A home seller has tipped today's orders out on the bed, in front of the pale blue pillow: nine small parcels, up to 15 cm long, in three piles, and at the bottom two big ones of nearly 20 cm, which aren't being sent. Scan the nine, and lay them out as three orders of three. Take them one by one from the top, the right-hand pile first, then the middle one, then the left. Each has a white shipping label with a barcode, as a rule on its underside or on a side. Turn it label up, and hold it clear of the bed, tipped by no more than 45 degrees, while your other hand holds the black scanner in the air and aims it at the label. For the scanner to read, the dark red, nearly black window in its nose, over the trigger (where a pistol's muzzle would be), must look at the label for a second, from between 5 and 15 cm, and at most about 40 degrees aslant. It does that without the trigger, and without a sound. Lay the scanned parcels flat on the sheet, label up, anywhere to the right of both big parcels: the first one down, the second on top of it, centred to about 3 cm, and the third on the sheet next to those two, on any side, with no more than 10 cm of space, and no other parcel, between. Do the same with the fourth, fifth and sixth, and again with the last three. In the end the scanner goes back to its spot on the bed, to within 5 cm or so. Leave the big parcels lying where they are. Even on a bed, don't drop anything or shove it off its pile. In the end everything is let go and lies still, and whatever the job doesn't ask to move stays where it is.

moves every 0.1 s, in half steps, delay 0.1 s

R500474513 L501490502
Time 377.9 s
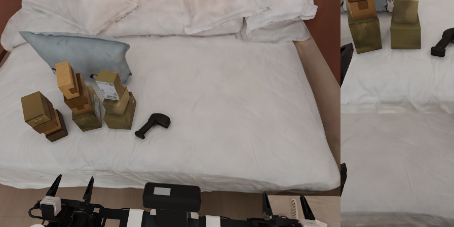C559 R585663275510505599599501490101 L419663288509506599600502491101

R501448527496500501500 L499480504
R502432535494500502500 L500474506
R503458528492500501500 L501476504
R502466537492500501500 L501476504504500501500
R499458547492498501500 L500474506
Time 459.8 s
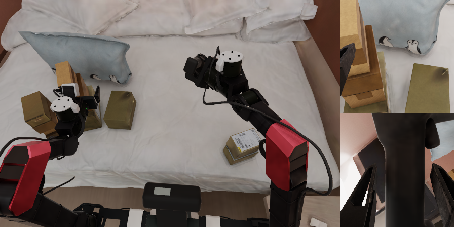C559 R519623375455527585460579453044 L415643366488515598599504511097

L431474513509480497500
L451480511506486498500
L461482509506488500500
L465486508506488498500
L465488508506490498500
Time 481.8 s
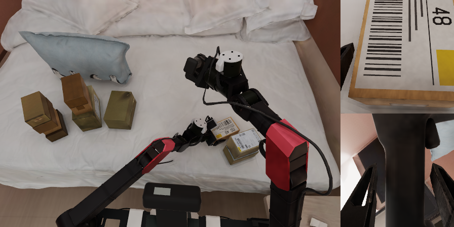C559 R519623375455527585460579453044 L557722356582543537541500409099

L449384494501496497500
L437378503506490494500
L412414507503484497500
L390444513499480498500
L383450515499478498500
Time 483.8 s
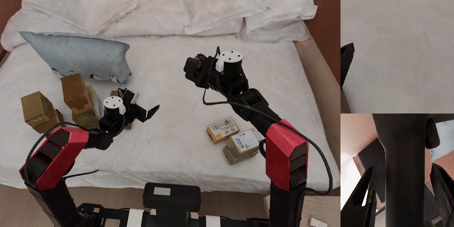C559 R519623375455527585460579453044 L475659362555530578582500443099

L419482509504478499500
L445486506504484499500
L447494506504484499500
L433496508504478499500
L417500510504474499500
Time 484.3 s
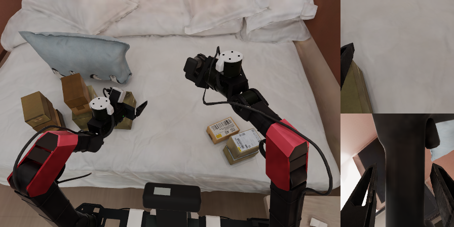C559 R519623375455527585460579453044 L463656364545527585588501453099

L445496506504482499500
L447500506504482499500
L432502506506478498500
L416504508506472500500
L443504505504480501500
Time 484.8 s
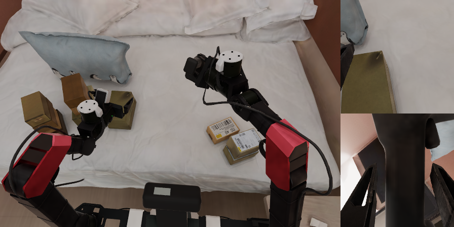C559 R519623375455527585460579453044 L445656366528523593596502471099

L445504506504482499500
L431504507506476498500
L414506509506470498500
L444508504502482499500
L445506506502482499500
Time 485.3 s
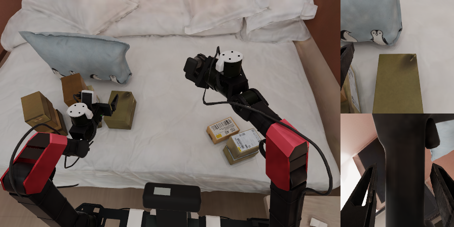C559 R519623375455527585460579453044 L430656368510518598599502489099

L433504508504476501500
L416506508506472500500
L444508504504482499500
L443508505502482499500
L432506506504476499500
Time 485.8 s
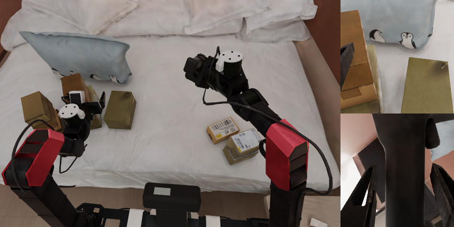C559 R519623375455527585460579453044 L416656370494514599600502506099

L422504508506472498500
L445504506504482499500
L453502506504486501500
L455498505504486501500
L457500504504484499500
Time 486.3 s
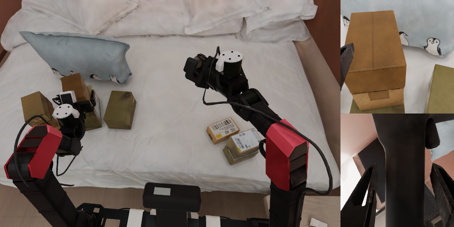C559 R519623375455527585460579453044 L403658371478511597598502521099

L465500504504488499500
L472498503504490499500
L473500503502492499500
L478498503503492501500
L480498503504492501500
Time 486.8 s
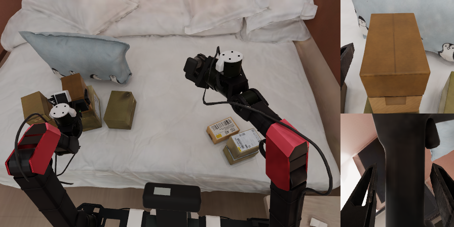C559 R519623375455527585460579453044 L396658372471510595596501530099

L480498503502494499500
L477500502502494499500
L484498501
L492500501
L494498500
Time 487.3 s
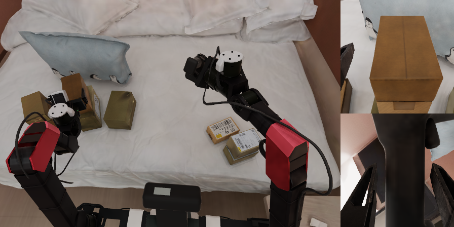C559 R519623375455527585460579453044 L393658372467508594594501533099

L496498499
L496498499
L496498499
L496498499
hold
hold
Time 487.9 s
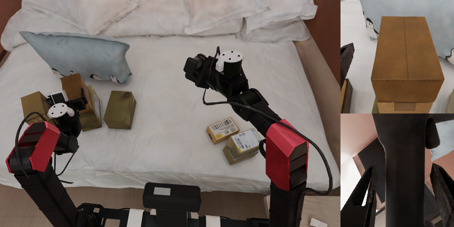C559 R519623375455527585460579453044 L393658372467508594594500533099

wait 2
L496520514488496496500
L492542526476492491500
L490550533480496492500
L491550535488498496500
L490556533493500498500
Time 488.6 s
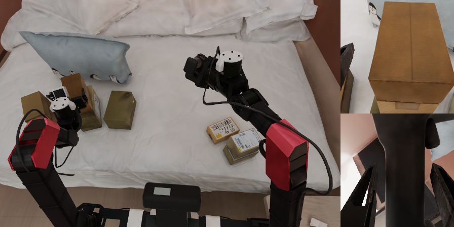C559 R519623375455527585460579453044 L390664376463519591593500537099

L488556534
L490546525
L494536519
L499518509500500500460
L501504504500500500460
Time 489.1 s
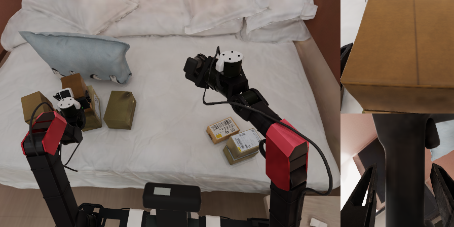C559 R519623375455527585460579453044 L388675382463522590593500538099

L501498502500500500460
L501498502500500500460
L501496502503502501460
L503498501503502501460
L502476495
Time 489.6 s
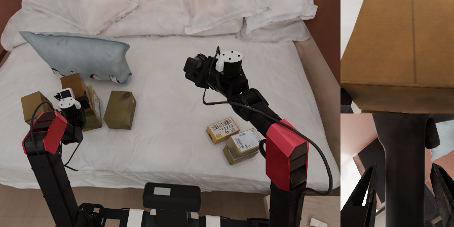C559 R519623375455527585460579453044 L388676383463522590593500538079

L504452488
L518426460
L530416435
L521446450
L514480480
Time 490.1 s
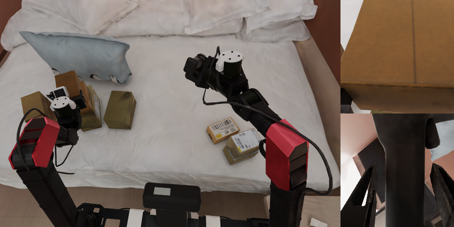C559 R519623375455527585460579453044 L390664375463521590592500538079

L503506497
L502506499
hold
hold
hold
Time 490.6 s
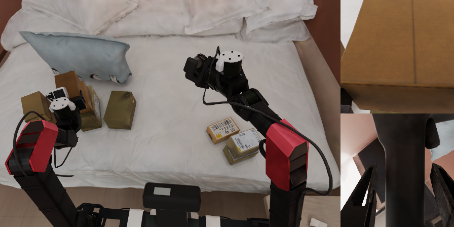C559 R519623375455527585460579453044 L391663374463521590593500538078

L514494472490504489490
L523490445481508477490
L519478451488508483490
L518476449488508483490
L523488439481508477490
L516486448485506482490
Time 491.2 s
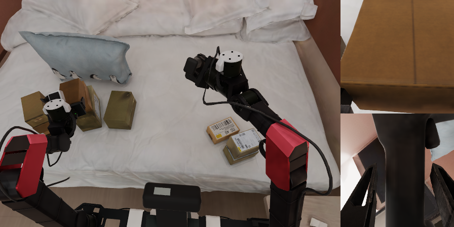C559 R519623375455527585460579453044 L397663362475540588594490532078

L517476452488504483490
L523486443481506475490
L515486459488504483490
L514488468488498485490
L525502462480496479490
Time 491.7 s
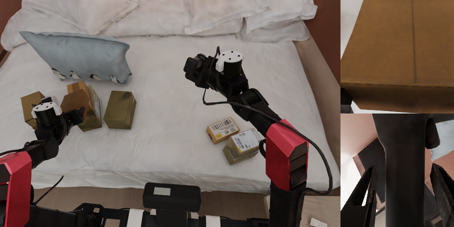C559 R519623375455527585460579453044 L402661350486556582593478530078

L535514460475490477490
L539514472478486478490
L540528482474484479490
L540536486472482480490
L541540490473482482490
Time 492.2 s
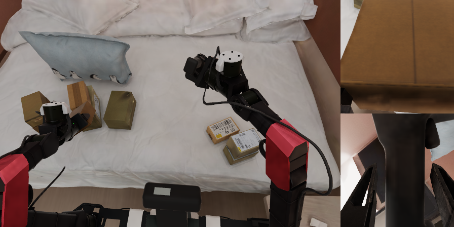C559 R519623375455527585460579453044 L409666341489574566581468549078

L542542487473480482490
L542542487473480482490
L540540488473480482490
L540540488470480481490
L540542488470480481490
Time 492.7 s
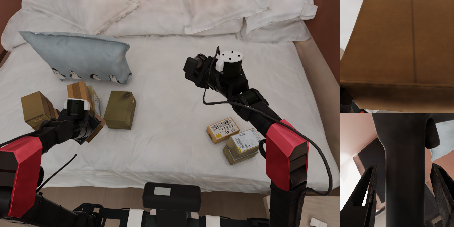C559 R519623375455527585460579453044 L419677338492589544564470571078

L540542488472480480490
L540542486473480482490
L539542484471480483490
L542542486470480481490
L542542486470478481490
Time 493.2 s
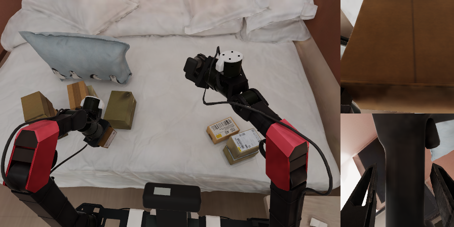C559 R519623375455527585460579453044 L428686334501597523545479587078

L540542486470478481490
L539542484472480480490
L537542485473480482490
L529542486476484487490
L522542490482490489490
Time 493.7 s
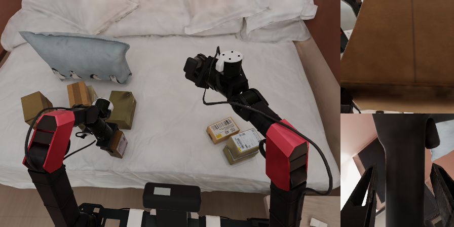C559 R519623375455527585460579453044 L438697331517598500522496597078

L513542494490494495490
L504542494
L501526491497500499523
L499512492497500499523
L501502496498500501519
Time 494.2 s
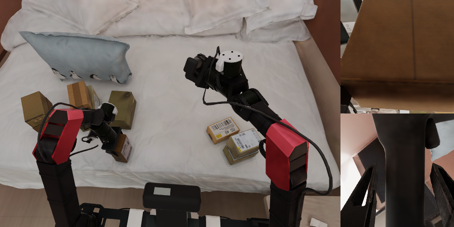C559 R519623375455527585460579453044 L441705330521598496518500598089

hold
hold
hold
hold
L505480496501500515500
L509458497504500530500
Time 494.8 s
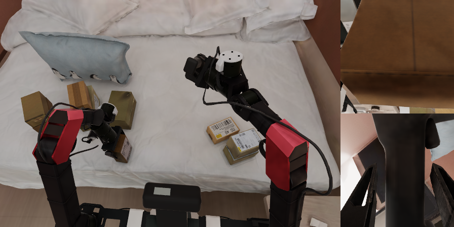C559 R519623375455527585460579453044 L440705329519598495518502598100

L522442503510504535500
L523440505512506534500
L522450501507508533500
L523456500505510534500
L525466500505512534500
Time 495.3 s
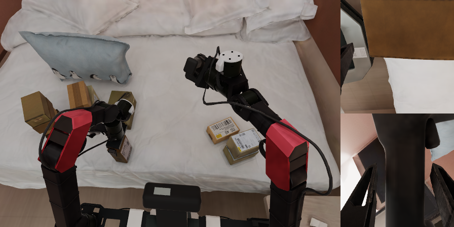C559 R519623375455527585460579453044 L443693329487599500519502598100

L529476498503516533500
L527484497500516530500
L523490498500514525500
L519494500498512520500
L513496500499508511500
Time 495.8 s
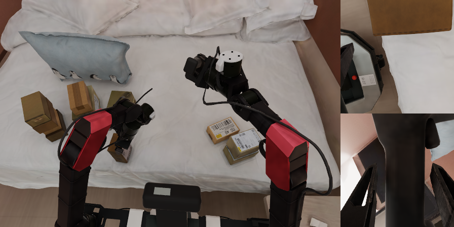C559 R519623375455527585460579453044 L448688328462592505530507595100

L511496501499506511500
L510494499501508515500
L515496501500510517500
L515496499500510517500
L511498501499506509500
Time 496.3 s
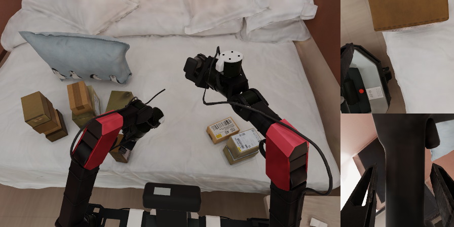C559 R519623375455527585460579453044 L450687328451587508535511593100

L506500500
hold
hold
L498500501477540506500
L498500501453582510500
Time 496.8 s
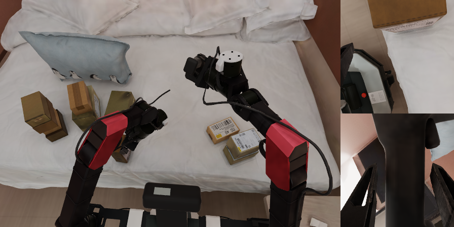C559 R519623375455527585460579453044 L452687328449586509542516589100

L498500501444594511500
L499500503444594511500
L501500502444594511500
L500500500444592511500
L500500500444594511500
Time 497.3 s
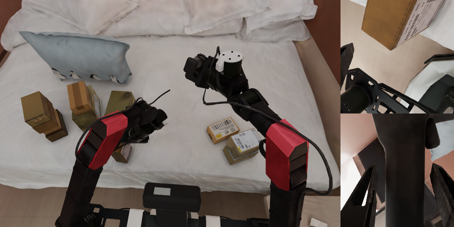C559 R519623375455527585460579453044 L452686328449586509586550510100

L498500501444594511500
L499500503444592511500
L499500503444592511500
L500502500444594511500
L500502500444594511500
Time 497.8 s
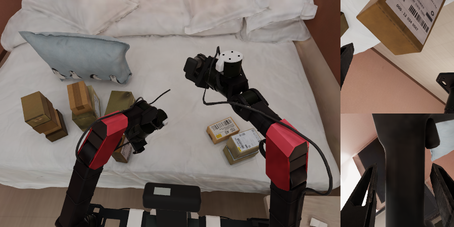C559 R519623375455527585460579453044 L452686328449586508547536419100

L498500501444594511500
L498500501446592510500
L498502501470552504500
L498502501492512501500
hold
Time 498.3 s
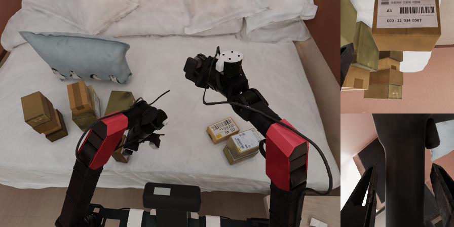C559 R519623375455527585460579453044 L451687328449585509482499402100

hold
L479520507
L458540513501500502500
L455538509
L459540504
L464546506
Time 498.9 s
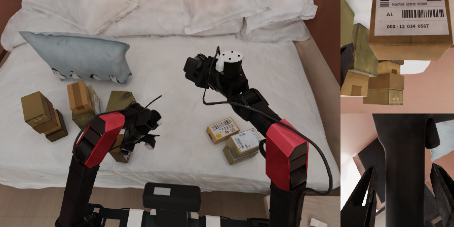C559 R519623375455527585460579453044 L446693330449585509482499402100

L461554505
L459556504
L469546502
L477534500
L487518500500500500460
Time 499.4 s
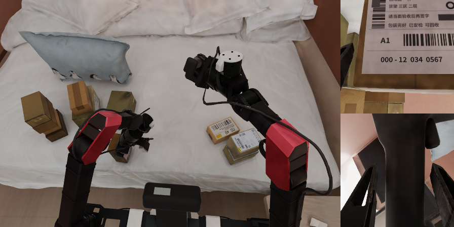C559 R519623375455527585460579453044 L439703331449586509481500402100

L491508499500500500460
L496502499500500500460
L498502501500500500460
L498502501500500500460
L498502501500500500460
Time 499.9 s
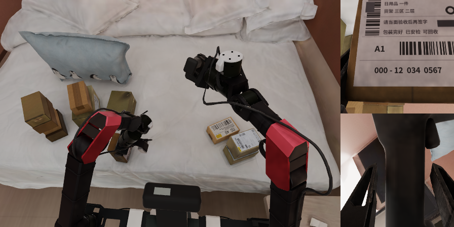C559 R519623375455527585460579453044 L438705331449585509481500402084

L504478505501498497490
L511454507504496492490
L532456520510490480490
L552466533517484469490
L557478535518482466490
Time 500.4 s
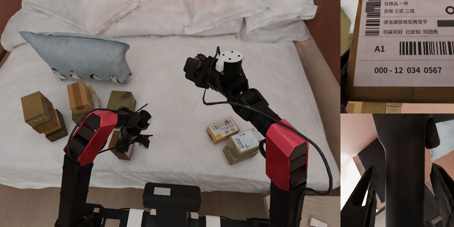C559 R519623375455527585460579453044 L441700333456589509486504401084

L557478535518482466490
L557476537517482464490
L558476539517482464490
L557478537520482466490
L559478537520482466490
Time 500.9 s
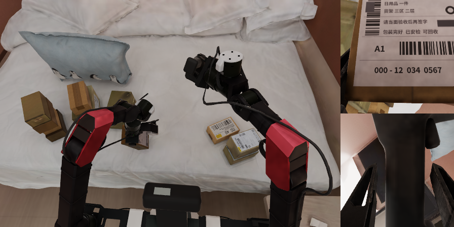C559 R519623375455527585460579453044 L455697340482597516506517402084

L559476535517482464490
L559476535517484464490
L559474537518484466490
L559476535518482466490
L562478532517484464490
